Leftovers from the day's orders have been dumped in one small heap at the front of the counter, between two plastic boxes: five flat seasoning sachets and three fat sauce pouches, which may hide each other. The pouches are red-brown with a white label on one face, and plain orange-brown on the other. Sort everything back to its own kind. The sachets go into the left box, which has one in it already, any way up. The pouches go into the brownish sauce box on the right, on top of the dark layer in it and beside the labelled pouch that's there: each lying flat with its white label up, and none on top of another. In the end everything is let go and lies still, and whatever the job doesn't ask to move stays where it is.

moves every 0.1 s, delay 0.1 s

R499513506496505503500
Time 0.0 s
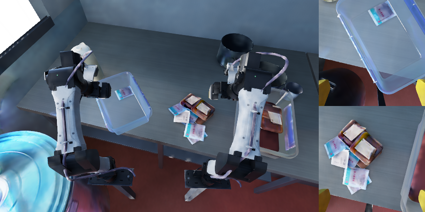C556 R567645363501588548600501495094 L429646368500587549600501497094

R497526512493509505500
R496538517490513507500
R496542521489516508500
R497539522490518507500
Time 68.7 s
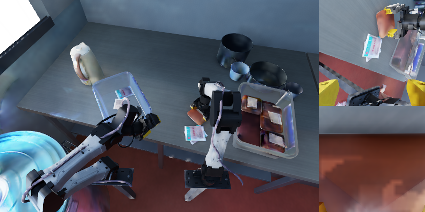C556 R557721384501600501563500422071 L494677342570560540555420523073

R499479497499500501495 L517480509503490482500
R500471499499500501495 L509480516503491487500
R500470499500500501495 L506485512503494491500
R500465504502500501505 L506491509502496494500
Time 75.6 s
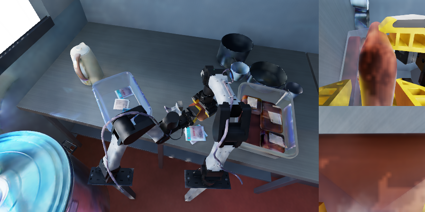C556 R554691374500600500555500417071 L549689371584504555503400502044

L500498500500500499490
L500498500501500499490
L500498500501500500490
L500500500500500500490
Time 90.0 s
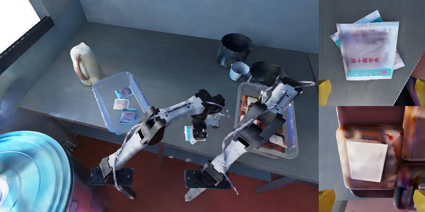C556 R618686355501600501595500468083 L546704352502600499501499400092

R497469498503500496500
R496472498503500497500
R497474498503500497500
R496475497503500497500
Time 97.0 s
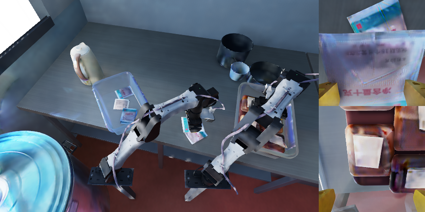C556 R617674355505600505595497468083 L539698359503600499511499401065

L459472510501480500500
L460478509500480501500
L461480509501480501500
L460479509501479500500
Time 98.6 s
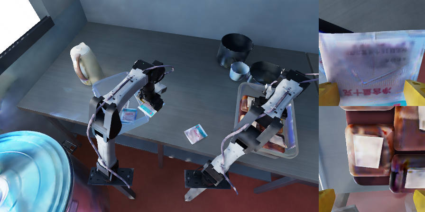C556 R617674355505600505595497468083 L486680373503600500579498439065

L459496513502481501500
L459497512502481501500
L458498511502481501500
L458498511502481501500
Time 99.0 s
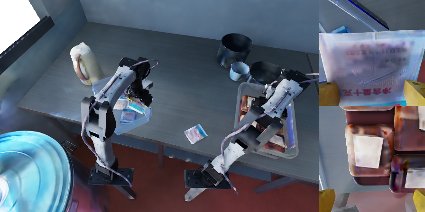C556 R617674355505600505595497468083 L472680377503600500590498456065

L459498511502482501500
L461505511502482501500
L462513510502482502500
L474513507502486502500
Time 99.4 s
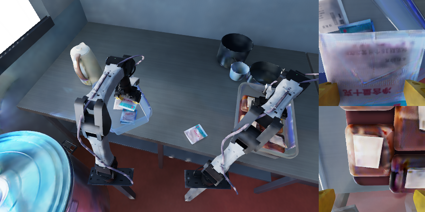C556 R617674355505600505595497468083 L458681381502600500597498474065

L484521506503491501500
L491529506504495501500
L493530505503497501500
L495532507504498501500
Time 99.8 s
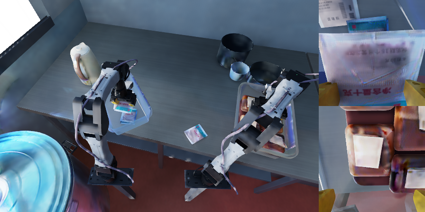C556 R617674355505600505595497468083 L453689380502600498598498482065

L497533510506498501500
L498540508505499501500
L499541508505499501500
L499534510505499501500
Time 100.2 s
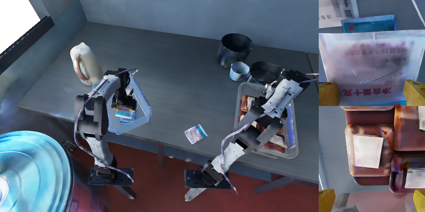C556 R617674355505600505595497468083 L452701379502600498599498483065

L499529511505499501500
L499526510504499501500
L499526507502499502500
L499520504501499502529
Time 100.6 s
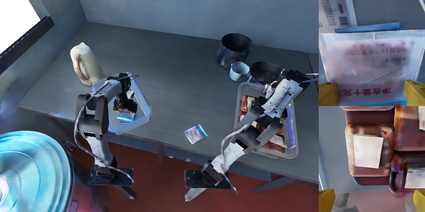C556 R617674355505600505595497468083 L452708381502600502599498483065

L498514503501499502529
L498485502501499502518
L498460501
L498438501
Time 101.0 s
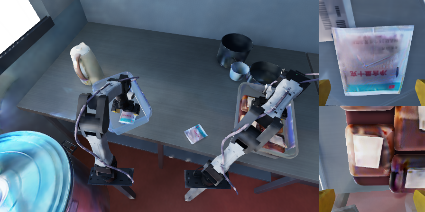C556 R617674355505600505595497468083 L452710382502600502599498483093

L498424500
L500427492
L501435485497500502500
L515459477494503503500
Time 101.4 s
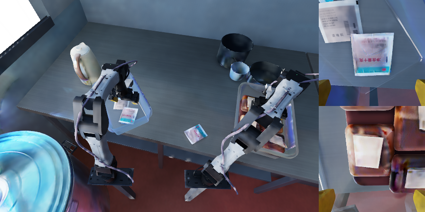C556 R617674355505600505595497468083 L453688386503600507599498483093

L527479473494507503500
L533493473494509503500
L536497477496509503500
L535498482499508502500
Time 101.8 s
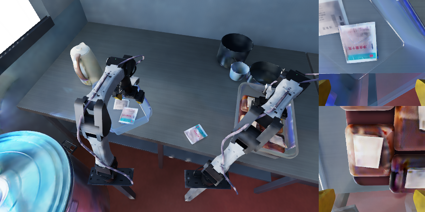C556 R617674355505600505595497468083 L462680381503600502596498474093

L536498485500508502500
L538499486501508502500
L539499486501508502500
L538499488501508502500
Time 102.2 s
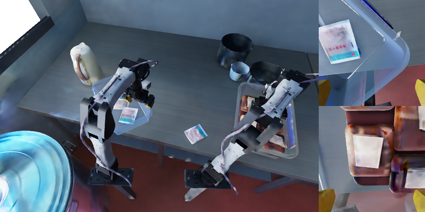C556 R617674355505600505595497468083 L475680375503600501593498463093

L538501490501508502500
L539504490501508502500
L538505489500508503500
L539505489500508502500
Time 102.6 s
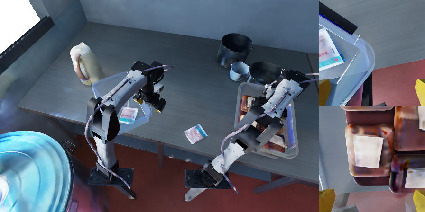C556 R617674355505600505595497468083 L488680371503600501587498452093

L540505490501508502500
L537506490501508502500
L538510489500508503500
L538513489500509503500
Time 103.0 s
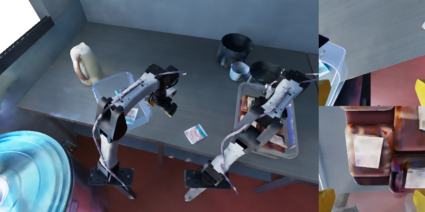C556 R617674355505600505595497468083 L502681367504600501581498442093

L536514490500508503500
L535518490501509503500
L536520490501509502500
L535521491502509501500
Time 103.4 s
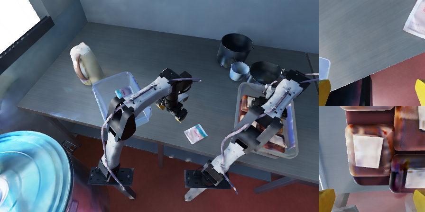C556 R617674355505600505595497468083 L514685363503600500574498433093

L538523493502510501500
L539524494503510500500
L540524495503510500500
L539525493503511500500
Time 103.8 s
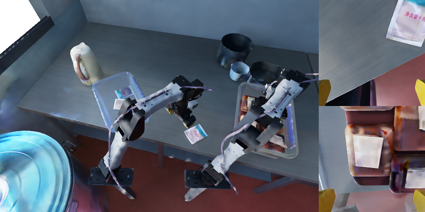C556 R617674355505600505595497468083 L525692359502600499567498425093

L539525493503511500500
L536524493503511500500
L532521494502510500500
L527518496502508500500
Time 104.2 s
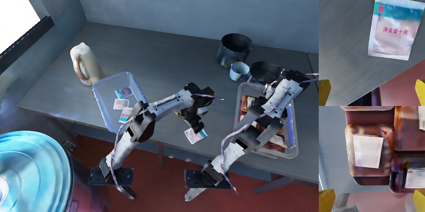C556 R617674355505600505595497468083 L536699356502600499558498419093

L518513498502506500500
L514512497502505501500
L513511497502505501500
L514512497502505501500
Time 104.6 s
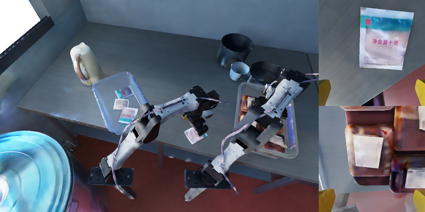C556 R617674355505600505595497468083 L542701355503600500553498415093

L512513496501504502500
L510513497501504502500
L509512497501503502500
L508511496501503502500
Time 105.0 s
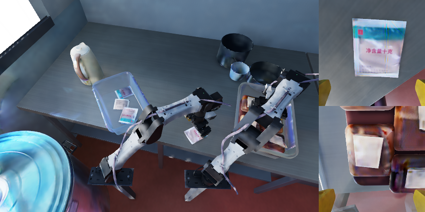C556 R617674355505600505595497468083 L545703355504600500550498414093

L508511495501504502500
L506510496501503502500
L503509497501502503500
L502508498501502503500
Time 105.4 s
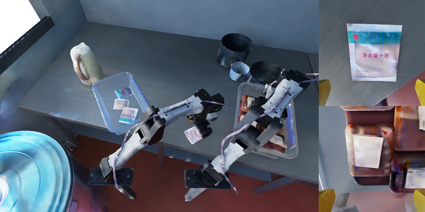C556 R617674355505600505595497468083 L547705354504600500549498413093

L501507498
L500507498
L500507498
L500507499
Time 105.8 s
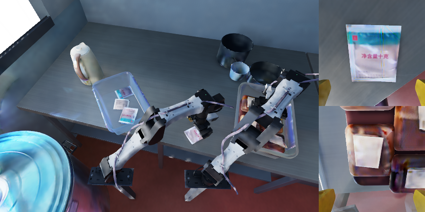C556 R617674355505600505595497468083 L547705354504600500548498412093

L500505500
hold
hold
L501498501
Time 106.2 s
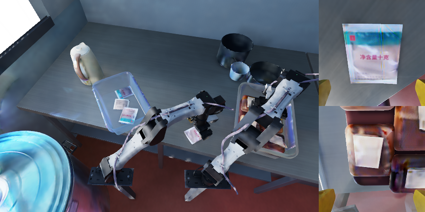C556 R617674355505600505595497468083 L547707354502600501547500412093

hold
hold
hold
hold
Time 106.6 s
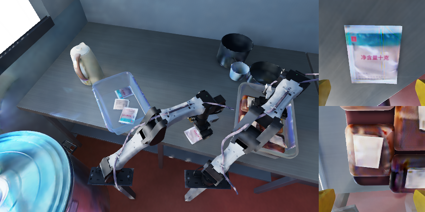C556 R617674355505600505595497468083 L548706354502600501547500412093

hold
L500514500
L501527500
L501539500
L504540502
L509530504502499496500
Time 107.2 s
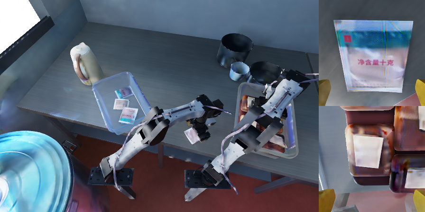C556 R617674355505600505595497468083 L546715353498600499547500412093

L510523504502499495500
L509515503501499496500
L506509502501499497500
L503507501
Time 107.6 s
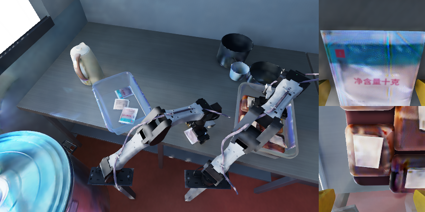C556 R617674355505600505595497468083 L547720354500600500547500412093

L503507501
L503507501500499498495
L503507501500499498495
L503507501500499498490
L502507500500499499490
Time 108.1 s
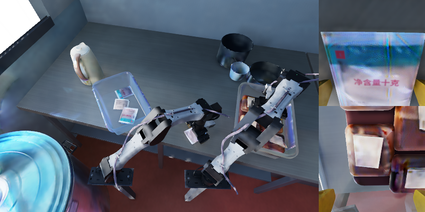C556 R617674355505600505595497468083 L547720354501600500547500412088

L502507500500499499490
L501507500500499500490
L500507499499499500490
L499507499499499501490
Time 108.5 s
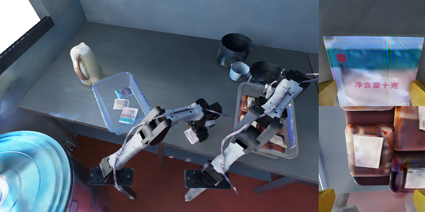C556 R617674355505600505595497468083 L548720354502600501547500412073

L498491498499499501490
L497475498499499501490
L498459498499499501490
L499446499499499501495
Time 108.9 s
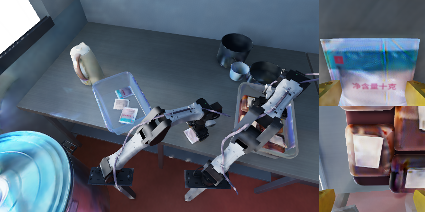C556 R617674355505600505595497468083 L549718355503600501547500412066

L496458497499499501495
L489478494498499504495
L484497492496499507505
L487497494497499505500
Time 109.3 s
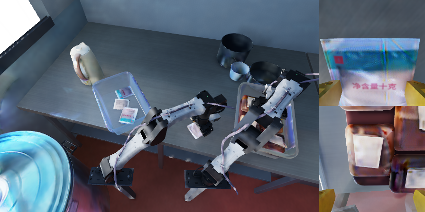C556 R617674355505600505595497468083 L551707356506600503547500412066

L491497496498499504500
L494497497
L495496498
L498496499
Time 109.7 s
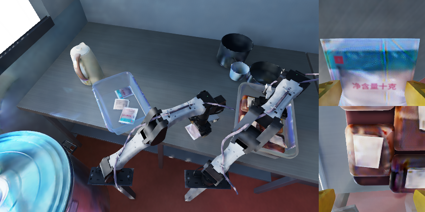C556 R617674355505600505595497468083 L548707354502600501547500412066

L500497500
L501498501
L502498501
L502499501
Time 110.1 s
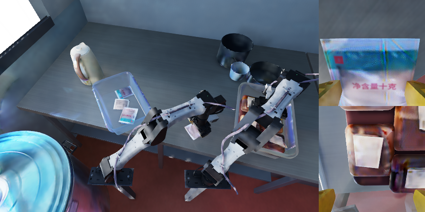C556 R617674355505600505595497468083 L548706354501600501548500412066

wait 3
L490482506501498498500
L479462511503495496500
L469455514503492496500
L463448520504490494500
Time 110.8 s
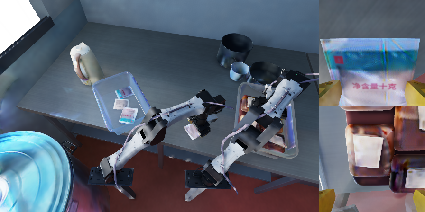C556 R617674355505600505595497468083 L545705354500600500549500413066

L461452522504489494500
L460463521503490496500
L462471519503491498500
L463474518503491498500
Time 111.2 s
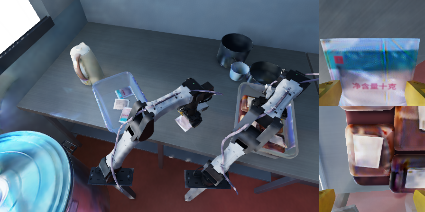C556 R617674355505600505595497468083 L533693361503600502559500419066

L463473518503491498500
L461470518504491498500
L460470518504491498500
L457473516503491498500
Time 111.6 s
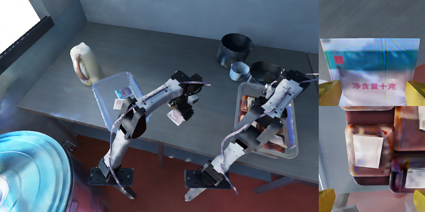C556 R617674355505600505595497468083 L523688367504600504567500426066

L456477515502491499500
L456480515502492499500
L457483515502492499500
L457485514502493499500
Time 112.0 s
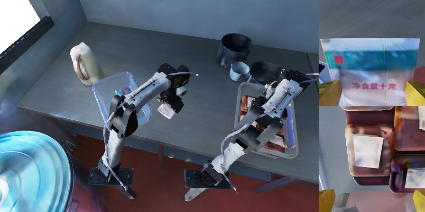C556 R617674355505600505595497468083 L510683374504600505575501434066

L456487515503493499500
L457488515503493499500
L457489516503494499500
L459489517504494498500
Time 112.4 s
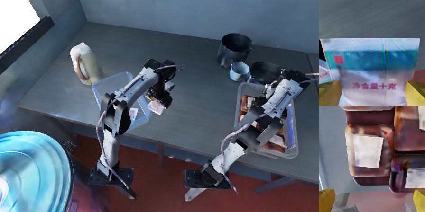C556 R617674355505600505595497468083 L496682379502600504582501443066

L458490517504494498500
L459490517504494498500
L460490518504494498500
L461491517504494498500
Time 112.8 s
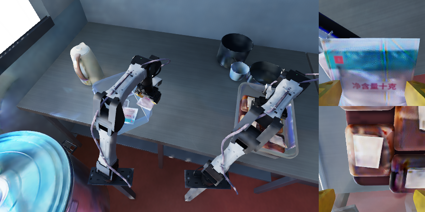C556 R617674355505600505595497468083 L482682385501600504588501452066

L461491516504494498500
L461491516504494498500
L461491517504494498500
L461491518504494498500
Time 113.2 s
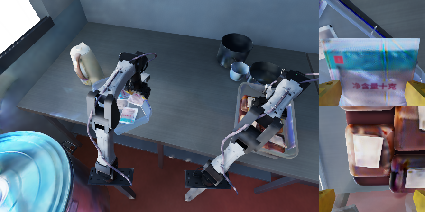C556 R617674355505600505595497468083 L469681391501600505592501461066

L462491519504495499500
L463492521504495499500
L464497521503495499500
L463500519501494499500
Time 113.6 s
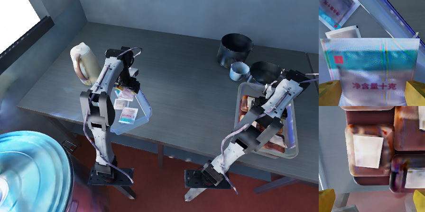C556 R617674355505600505595497468083 L456679397501600509596502471066

L466504515501494499500
L470507514501494499500
L479515510500497499500
L485522509499499499500
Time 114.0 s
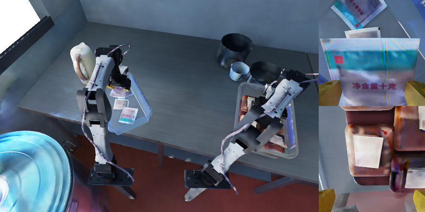C556 R617674355505600505595497468083 L444681401499600508598502480066

L492532507499501499500
L496541504498502499500
L498546503498502499500
L499546506499502498500
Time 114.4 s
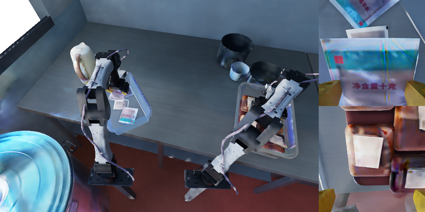C556 R617674355505600505595497468083 L441691402499600504598502481066

L499545507500502498500
L499544507500501498500
L499537506
L500530506
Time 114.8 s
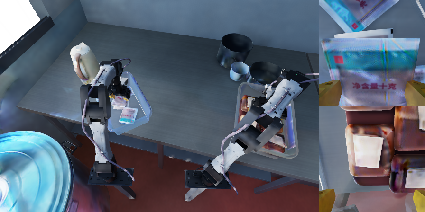C556 R617674355505600505595497468083 L441705402500600500598500480066

L500524505503501499500
L500522504503501499500
L499516503502501499528
L499511502501501499528
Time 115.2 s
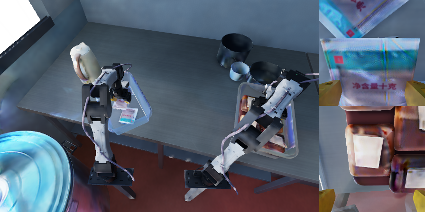C556 R617674355505600505595497468083 L441712403500600501598501480071

L500482501501501499518
L499457500
L499435500503501499500
L499423498505501499500
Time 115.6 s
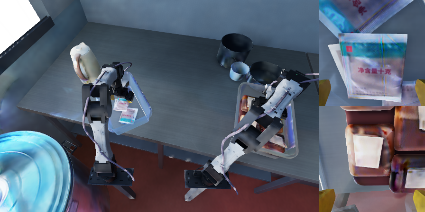C556 R617674355505600505595497468083 L441708405500600503598501480093

L499422490505501499500
L499418486505501499500
L499438486504501499500
L498461486
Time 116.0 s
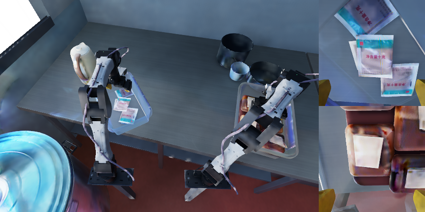C556 R617674355505600505595497468083 L441686408500600510598502481093

L498484484
L498492488
L498492493
L499491495
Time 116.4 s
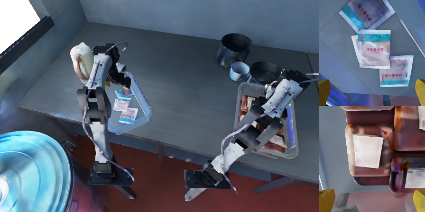C556 R617674355505600505595497468083 L441682405500600509598502481093

L499491496
L500492497
L500495498
hold
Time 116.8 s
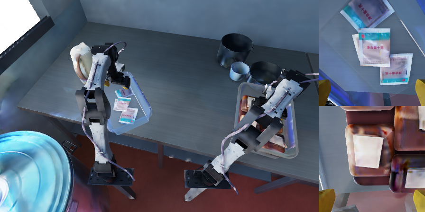C556 R617674355505600505595497468083 L441679404500599510598502480093

L500502500
L500502500
hold
hold
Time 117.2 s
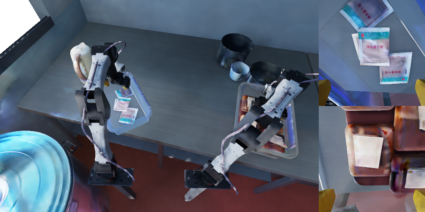C556 R617674355505600505595497468083 L441679404501599510598501480093

hold
hold
hold
hold
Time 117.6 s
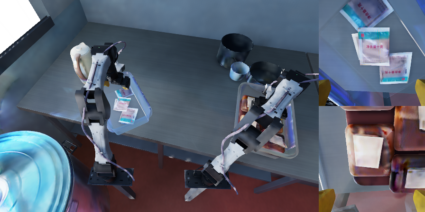C556 R617674355505600505595497468083 L441679404501599510598501480093

hold
hold
hold
hold
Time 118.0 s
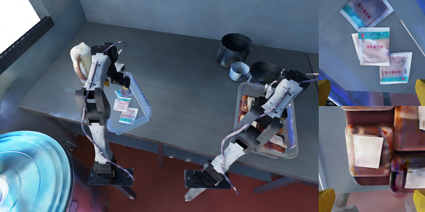C556 R617674355505600505595497468083 L441679404501599510598501480093

hold
hold
hold
hold
